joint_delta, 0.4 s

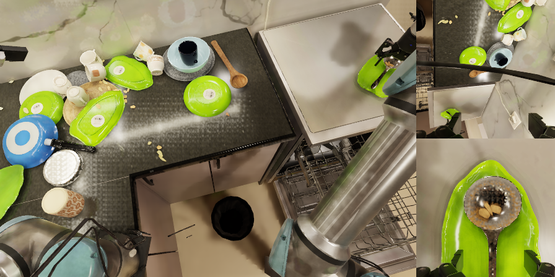R joints 61 -40 64 -113 -90 -174, 747 -576 31, -1 0 -100, -58 -81 0, 80. L joints 78 -132 105 -107 -105 45, 320 302 560, 61 -39 -69, 76 55 36, 88. Camera 77 -10 771, 41 10 -91, 11 -99 -6

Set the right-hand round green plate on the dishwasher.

R500494502499503500507
